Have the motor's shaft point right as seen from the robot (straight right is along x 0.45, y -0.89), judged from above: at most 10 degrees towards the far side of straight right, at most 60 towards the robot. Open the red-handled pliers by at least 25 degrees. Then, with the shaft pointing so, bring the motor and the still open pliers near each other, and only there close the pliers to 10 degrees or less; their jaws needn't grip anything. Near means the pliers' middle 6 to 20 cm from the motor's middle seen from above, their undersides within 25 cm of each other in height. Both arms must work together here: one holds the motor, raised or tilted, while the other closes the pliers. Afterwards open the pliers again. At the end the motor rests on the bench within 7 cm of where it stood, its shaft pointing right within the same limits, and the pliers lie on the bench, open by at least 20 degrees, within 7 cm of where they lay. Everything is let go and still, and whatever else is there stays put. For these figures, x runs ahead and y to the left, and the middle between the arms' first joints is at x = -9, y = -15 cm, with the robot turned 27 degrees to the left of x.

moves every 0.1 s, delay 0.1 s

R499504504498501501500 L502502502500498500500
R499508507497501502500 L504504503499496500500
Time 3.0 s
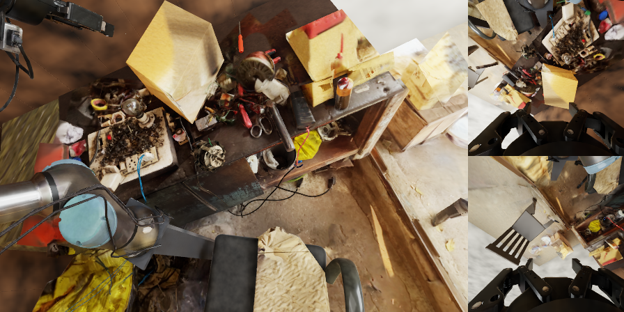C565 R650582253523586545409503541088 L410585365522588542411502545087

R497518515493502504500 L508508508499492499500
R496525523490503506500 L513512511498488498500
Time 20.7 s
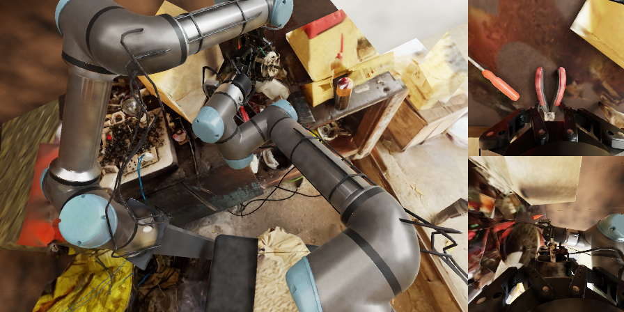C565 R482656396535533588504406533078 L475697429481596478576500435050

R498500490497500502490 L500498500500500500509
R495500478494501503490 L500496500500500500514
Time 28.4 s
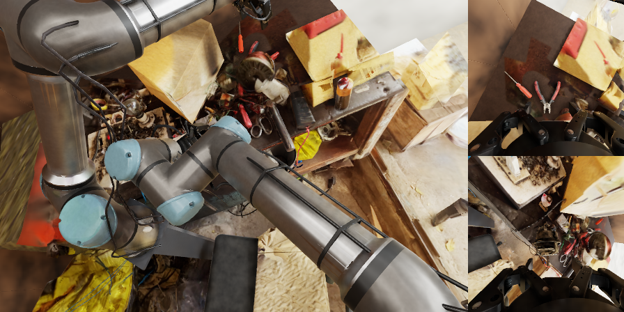C565 R445668330525586543534450580087 L481662436500600500572500431087

hold
hold
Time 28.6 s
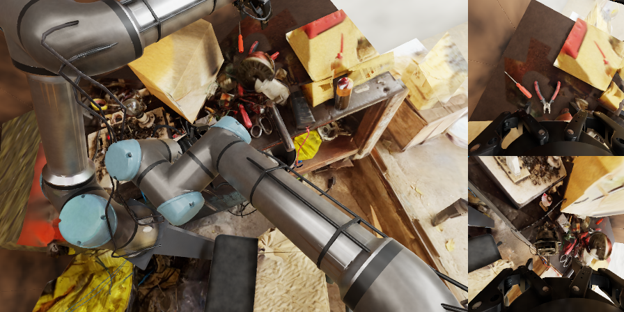C565 R445669330526586543534450580087 L481662436500600500572500431087

hold
hold
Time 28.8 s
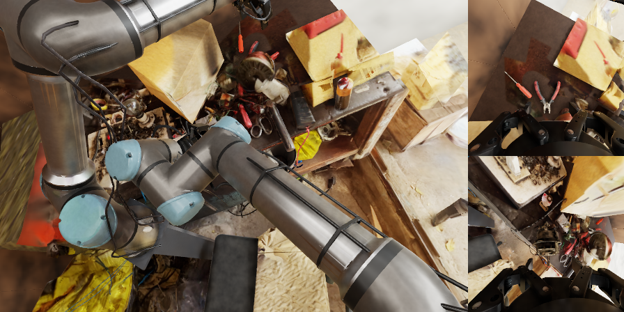C565 R445669330526586543534450580087 L481662436500600500572500431087

hold
hold
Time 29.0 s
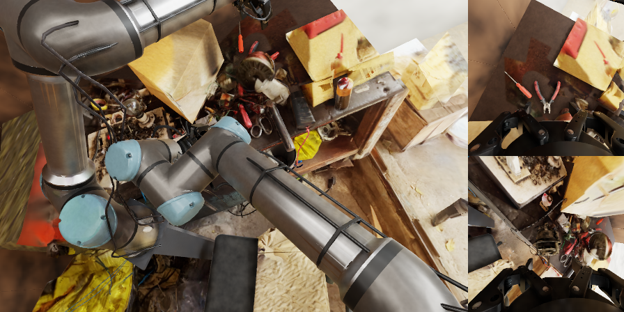C565 R445669330526586543534450580087 L481662436500600500572500431087

hold
hold
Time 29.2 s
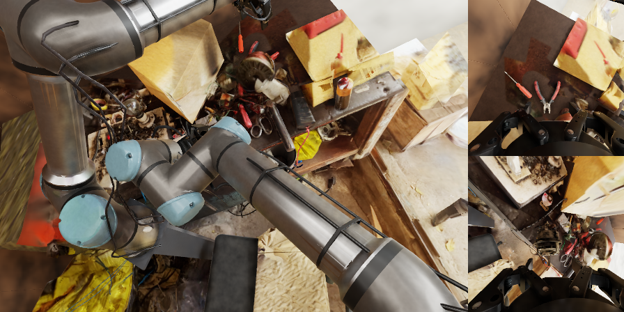C565 R445669330526587543534450580087 L481663436500600500572500431087

hold
R500498501
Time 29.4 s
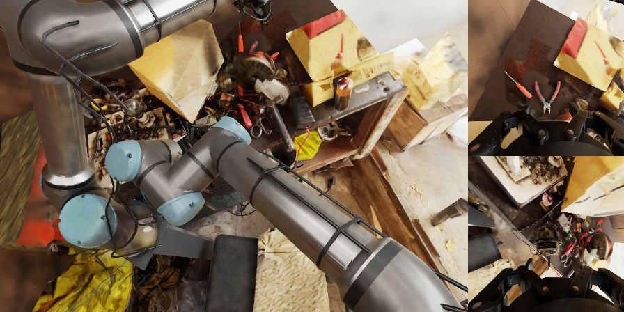C565 R445669330526587543534450580087 L481663436500600500572500431087

R500498501
hold
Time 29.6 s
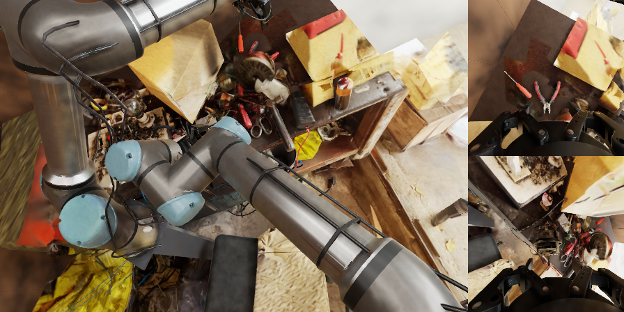C565 R445669330526587543534450580087 L481663436500600500572500431087

hold
hold
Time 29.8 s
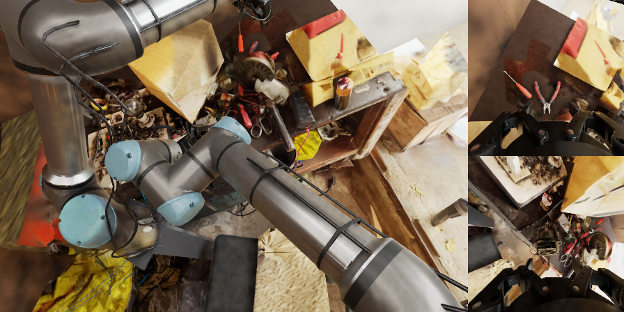C565 R445669330526586543534450580087 L481663436500600500572500431087

done
